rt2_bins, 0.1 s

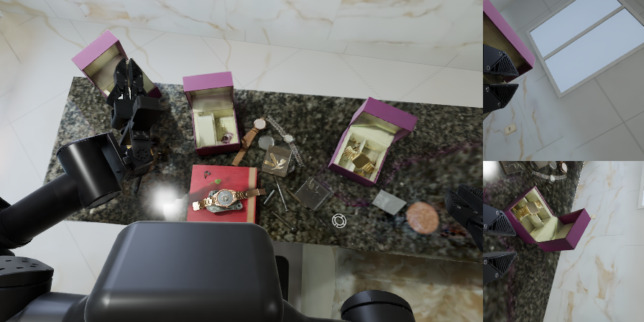R 261 -446 176, 75 32 -59, 38 -93 -2, 21. L 516 261 132, 96 29 -5, 22 -81 -54, 10. Camera 113 -52 761, 29 4 -96, 9 -100 -1

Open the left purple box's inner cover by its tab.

0 128 128 128 128 128 128 204 127 127 129 130 126 128 237
